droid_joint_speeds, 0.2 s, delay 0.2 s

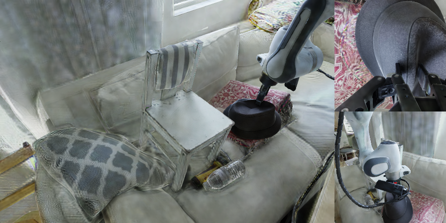R joints -25 47 0 -129 0 181 -35, 463 -219 239, 8 -4 -100, -15 99 -5, 29. Camera 267 587 865, 52 -52 -68, -74 -67 -5

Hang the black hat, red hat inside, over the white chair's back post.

[0.00, 0.01, 0.00, 0.00, -0.02, 0.01, 0.02, 1.00]
